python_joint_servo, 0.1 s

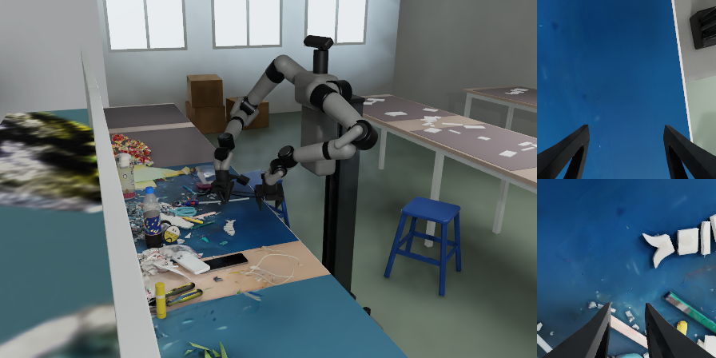R joints -33 33 -62 -98 -44 3 -75, 435 -34 80, -6 6 -100, 65 76 1, 27. L joints -3 73 -42 -140 -24 28 -59, 315 130 94, -8 -30 -95, -97 25 0, 59. Torso joints 704. Base. Camera 1005 1714 842, -38 -86 -34, -92 40 0
right.servo_j([-0.579, 0.570, -1.075, -1.714, -0.766, 0.056, -1.304])
right.gripper.move(0.027)
left.servo_j([-0.050, 1.277, -0.731, -2.446, -0.426, 0.490, -1.032])
left.gripper.move(0.059)
torso.move(0.704)
base.move(0.000, 0.000, 0.000)

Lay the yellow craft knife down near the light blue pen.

left.gripper.move(0.060)
base.move(0.010, -0.001, 0.001)
